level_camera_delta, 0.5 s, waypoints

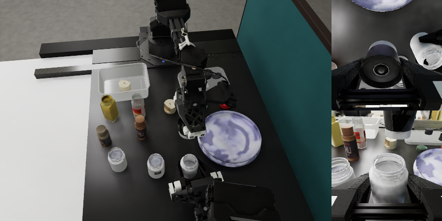R 67 731 339, -23 10 97, 97 -3 23, 48. L 64 668 427, -1 100 0, 22 1 -97, 52. Camera 815, 0 81 59, 100 0 0

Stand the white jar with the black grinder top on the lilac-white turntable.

R499517549498500501457 L502506475500500500460
